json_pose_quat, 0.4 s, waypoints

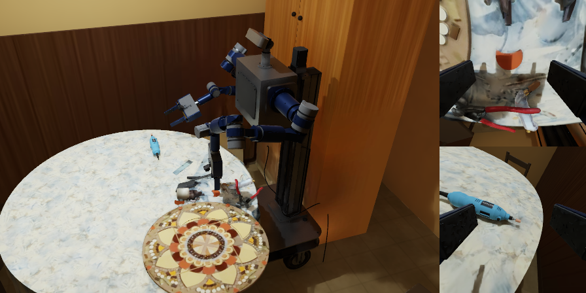R 383 -401 129, 92 -2 -38, 11 -95 30, 86. L 303 156 72, -1 0 -100, -19 -98 0, 86. Camera 789 1534 1275, -29 -77 -56, -94 35 0
{"right": {"position": [0.383, -0.401, 0.129], "rotation": [0.097, 0.821, 0.132, 0.546], "gripper": 0.086}, "left": {"position": [0.303, 0.156, 0.072], "rotation": [0.001, 0.996, -0.094, -0.004], "gripper": 0.086}}

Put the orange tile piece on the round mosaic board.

{"right": {"position": [0.383, -0.403, 0.128]}, "left": {"position": [0.305, 0.157, 0.071], "rotation": [0.000, 0.996, -0.090, -0.002], "gripper": 0.083}}
